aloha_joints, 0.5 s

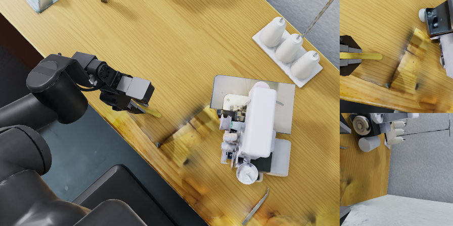R joints 69 -9 -7 -149 -8 2 4, 252 -226 169, 95 15 -28, 16 -99 2, 107. L joints 30 32 8 -136 -27 40 -74, 271 251 40, 21 -45 -87, -91 -41 -1, 11. Camera 165 18 1053, 15 16 -98, 74 -67 0
[0.522, 0.564, 0.135, -2.372, -0.476, 0.706, -1.300, 0.10, 1.200, -0.154, -0.115, -2.607, -0.132, 0.038, 0.078, 1.00]

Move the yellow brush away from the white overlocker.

[0.536, 0.564, 0.219, -2.319, -0.427, 0.656, -1.313, 0.00, 1.200, -0.154, -0.115, -2.607, -0.132, 0.038, 0.078, 1.00]
